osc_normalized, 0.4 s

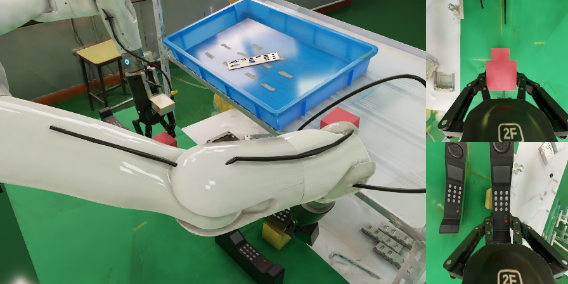R 502 -376 103, 29 31 -91, 92 19 36, 37. L 407 46 122, 1 -35 -94, -100 -2 0, 60. Camera 2 -675 817, 49 59 -64, 77 -64 -1

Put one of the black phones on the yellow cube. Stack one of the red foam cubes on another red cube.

[0.001, -0.003, -0.061, -0.002, -0.007, 0.003, -0.62, 0.004, -0.225, -0.126, 0.000, 0.000, 0.000, 0.00]
